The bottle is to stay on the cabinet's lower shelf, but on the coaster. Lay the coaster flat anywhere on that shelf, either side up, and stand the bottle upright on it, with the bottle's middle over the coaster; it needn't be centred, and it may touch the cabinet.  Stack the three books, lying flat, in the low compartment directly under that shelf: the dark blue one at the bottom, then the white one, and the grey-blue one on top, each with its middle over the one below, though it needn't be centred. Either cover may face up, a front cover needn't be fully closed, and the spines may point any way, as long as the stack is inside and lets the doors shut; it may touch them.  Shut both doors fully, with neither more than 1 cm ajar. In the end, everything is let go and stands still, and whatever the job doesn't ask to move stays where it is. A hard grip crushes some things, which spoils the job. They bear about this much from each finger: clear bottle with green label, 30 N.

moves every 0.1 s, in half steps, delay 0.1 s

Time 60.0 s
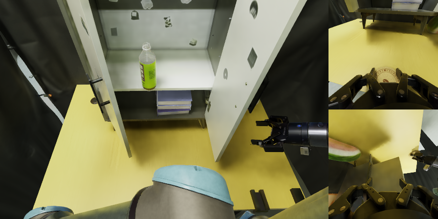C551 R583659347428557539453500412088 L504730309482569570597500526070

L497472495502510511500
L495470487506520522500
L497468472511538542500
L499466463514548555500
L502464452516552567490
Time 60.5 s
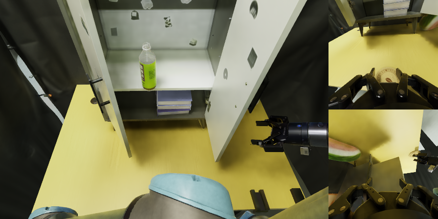C551 R583659347428557539453500412088 L504723305482561577598521507070

L505464450517550569490
L513468443520548572491
L520474439520546572500
L527486435518544570500
L528496437516542567500
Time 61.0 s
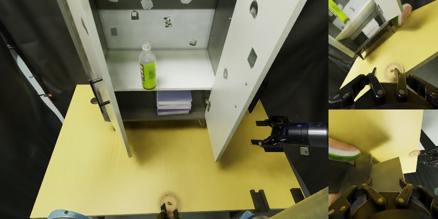C551 R583659347428557539453500412088 L507717292485538591568571481060

L524524442510534571500
L517546446504526574500
L507556461500512570500
L500550472500506563500
L497534483499502542500
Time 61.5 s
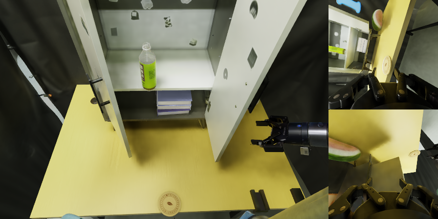C551 R583659347428557539453500412088 L510725281484528595517595475060

L496524489498502529500
L499510494500500512500
L499506498501500506500
hold
hold
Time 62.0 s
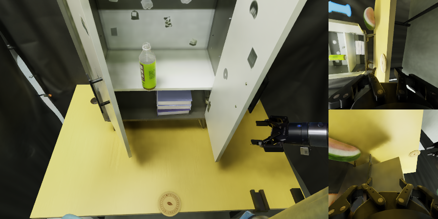C551 R583659347428557539453500412088 L510728280481526595505597475060

hold
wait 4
L499502505503502501470
L499506510507504500470
L496512521515508502470
L495518526523510503486
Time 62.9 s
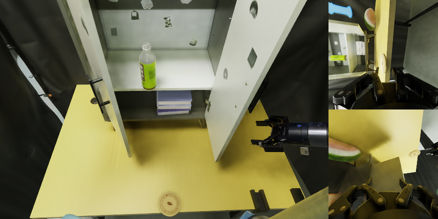C551 R583659347428557539453500412088 L509729282484521596504598479030

L495518531523510503500
L496516528518510503500
L496510528510506501500
L496506528
L496502525
